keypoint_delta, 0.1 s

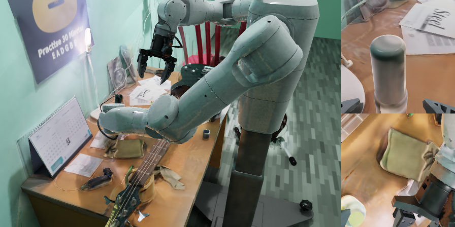R -69 525 979, -28 89 -36, -87 -39 -29, 78. L -204 725 1042, -3 49 87, 100 1 3, 47. Camera 775, 0 57 82, 100 0 0

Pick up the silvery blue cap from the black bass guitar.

R500500500 L500499500505499500496499500
